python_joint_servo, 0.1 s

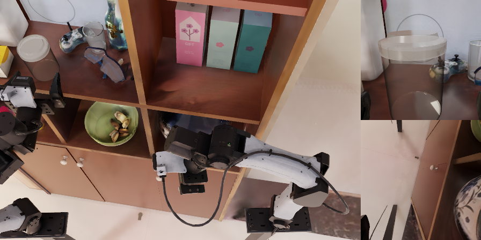R joints 76 90 108 -84 0 -22, 77 -78 287, 9 39 -92, 98 11 14, 97. L joints -44 51 62 -5 -41 4, 280 279 443, 100 -6 7, -6 -100 -1, 97. Camera -243 -73 1215, 45 -1 -89, -2 -100 0
right.servo_j([1.330, 1.571, 1.878, -1.472, -0.007, -0.382])
right.gripper.move(0.097)
left.servo_j([-0.773, 0.895, 1.083, -0.094, -0.710, 0.068])
left.gripper.move(0.097)

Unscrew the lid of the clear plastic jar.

right.gripper.move(0.098)
left.servo_j([-0.829, 0.859, 1.112, -0.129, -0.791, 0.099])
left.gripper.move(0.098)
